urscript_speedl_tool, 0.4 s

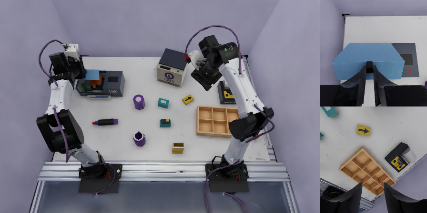R 215 698 482, -3 96 29, 69 -19 70, 47. L -398 754 610, 2 53 85, 100 0 -2, 14. Camera 957, -1 88 47, 100 1 0

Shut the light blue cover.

speedl(in_tool([0.000, 0.000, 0.000, 0.00, 0.00, 0.00]), a=5) # right
rq_move(116) # right
speedl(in_tool([-0.108, -0.001, 0.003, -0.01, -0.03, 0.00]), a=5) # left
rq_move(229) # left
